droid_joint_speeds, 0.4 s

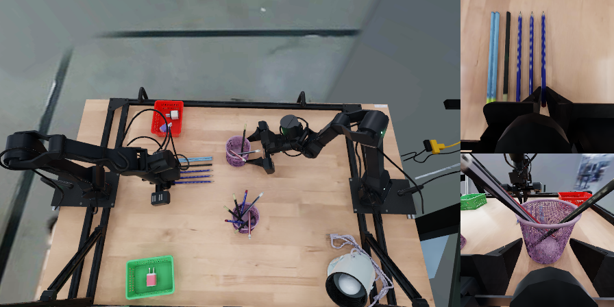R joints -31 117 38 55 -35 -14, 151 -41 51, -9 93 -35, 100 9 -3, 76. L joints 11 73 24 -18 2 5, 38 221 15, 4 -39 -92, -100 -9 0, 6. Camera -292 24 1036, 40 -1 -92, 2 -100 2

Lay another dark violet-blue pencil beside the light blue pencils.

[0.00, 0.00, 0.00, 0.00, 0.00, 0.00, 0.54, 0.04, -0.03, -0.02, -0.01, 0.03, 0.00, 0.68]
